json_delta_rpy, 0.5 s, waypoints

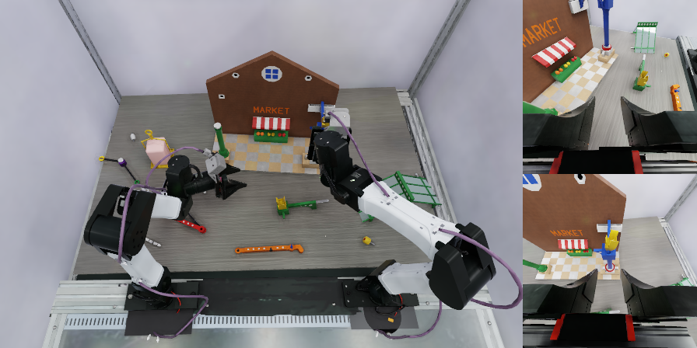R 369 -160 223, 95 -8 -31, -9 -100 -2, 46. L 324 84 104, 36 -93 -13, -93 -36 2, 49. Camera -162 7 966, 50 1 -87, -1 -100 -2

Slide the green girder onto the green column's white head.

{"right": {"position": {"x": 0.1, "y": -0.1, "z": 0.0}, "rotation": {"roll": 0.0, "pitch": 0.0, "yaw": -0.1}}, "left": {"position": {"x": -64.5, "y": -69.6, "z": -3.8}, "rotation": {"roll": -1.1, "pitch": -1.6, "yaw": -17.3}, "grip": 0.58}}
